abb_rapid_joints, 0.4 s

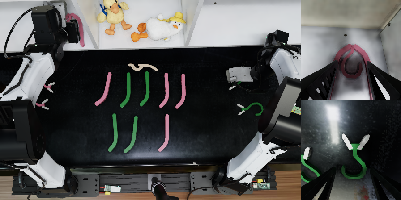R joints -20 118 78 -51 0 -113, 341 -379 17, -2 1 -100, 100 3 -2, 66. L joints 1 109 74 -5 1 -1, 525 251 126, 76 -1 -65, 1 -100 3, 57. Camera 67 -9 891, 24 -2 -97, -2 -100 1
T_ROB_R: MoveAbsJ [-20.3,117.7,78.0,-51.1,-0.4,-113.0], vmax, fine, tool0;
T_ROB_R: g_MoveTo 66.3;
T_ROB_L: MoveAbsJ [1.0,109.1,73.8,-5.0,1.2,-1.1], vmax, fine, tool0;
T_ROB_L: g_MoveTo 56.8;

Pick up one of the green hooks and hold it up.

T_ROB_R: MoveAbsJ [-20.6,117.6,76.9,-49.7,-0.4,-113.4], vmax, fine, tool0;
T_ROB_R: g_MoveTo 65.6;
T_ROB_L: MoveAbsJ [1.0,108.1,73.0,-5.0,1.1,-1.0], vmax, fine, tool0;
T_ROB_L: g_MoveTo 55.7;
